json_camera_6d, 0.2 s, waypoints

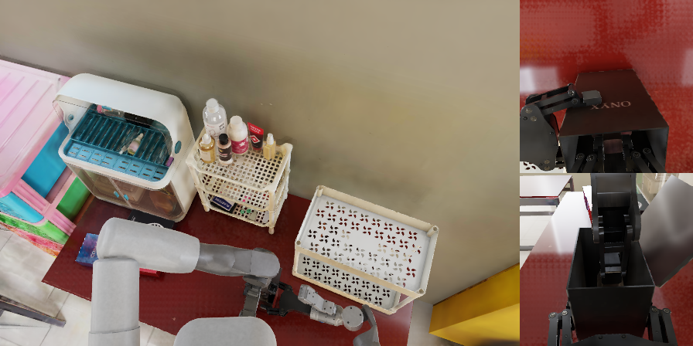R 24 374 1152, -93 -17 32, 31 -82 48, 63. L 4 349 1126, 2 49 87, -95 -26 16, 19. Camera 1290, -2 -50 -87
{"right": {"position": [0.024, 0.374, 1.152], "rotation": [-0.181, -0.541, -0.822, 0.307, -0.825, 0.475], "gripper": 0.063}, "left": {"position": [0.004, 0.349, 1.126], "rotation": [-0.307, 0.830, -0.466, -0.952, -0.260, 0.164], "gripper": 0.019}}

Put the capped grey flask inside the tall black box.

{"right": {"position": [0.024, 0.374, 1.151], "rotation": [-0.181, -0.540, -0.822, 0.307, -0.825, 0.475], "gripper": 0.022}, "left": {"position": [0.003, 0.361, 1.147], "rotation": [-0.308, 0.829, -0.467, -0.951, -0.263, 0.160], "gripper": 0.000}}
